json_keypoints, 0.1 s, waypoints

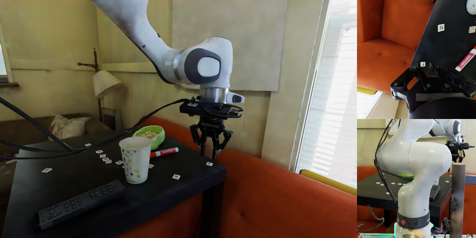R 628 -215 43, -2 -1 -100, -9 100 -1, 36. Camera 132 -439 301, 79 56 -26, 58 -81 4
{"arm": {"points": [630.3, -214.4, 163.2, 630.8, -243.2, 43.4, 625.9, -187.6, 43.0]}}

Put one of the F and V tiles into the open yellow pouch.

{"arm": {"points": [643.2, -217.7, 151.2, 645.5, -244.8, 31.2, 639.1, -190.5, 31.2]}}
